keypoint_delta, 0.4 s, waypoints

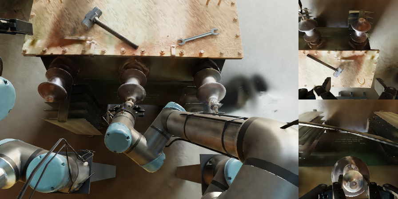R -76 855 255, 2 83 56, -100 0 3, 42. L -366 503 366, 1 88 48, -100 0 2, 88. Camera 883, 1 95 32, 100 -1 0

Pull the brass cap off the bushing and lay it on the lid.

R506456553457534427537534424
